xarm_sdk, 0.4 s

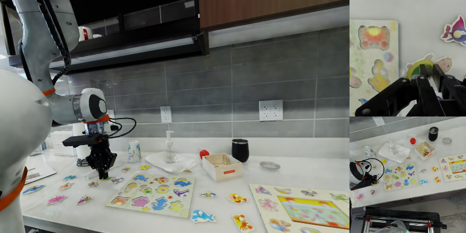R 333 206 73, -6 -10 -99, -24 97 -8, 12. Camera -8 -313 352, 88 46 -11, 46 -89 -7
arm.set_servo_cartesian([332.8, 205.8, 73.1, -175.3, -4.8, -166.2])
arm.set_gripper_position(117)

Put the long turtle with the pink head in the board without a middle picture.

arm.set_servo_cartesian([358.3, 139.4, 78.5, -174.0, -7.7, -188.5])
arm.set_gripper_position(0)
